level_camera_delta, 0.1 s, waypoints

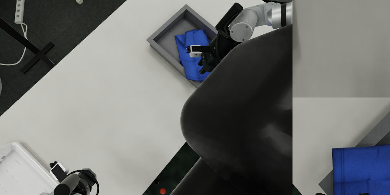R 241 777 321, -34 91 -25, 0 27 96, 32. L -222 736 -130, -11 99 10, 66 0 75, 32. Camera 922, 0 97 24, 100 0 0

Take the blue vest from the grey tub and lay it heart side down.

R500511489498497505499 L500500500501500500499
